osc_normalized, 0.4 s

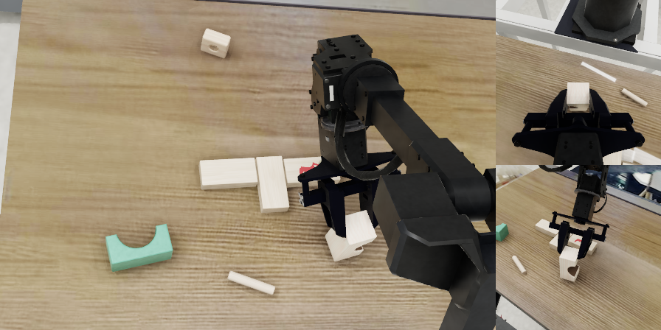R 231 -7 65, -68 -18 -71, -26 97 0, 28. Camera -8 212 738, 39 -16 -90, -6 -99 15

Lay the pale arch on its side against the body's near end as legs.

[-0.005, 0.004, -0.021, 0.000, 0.000, 0.000, 0.39]
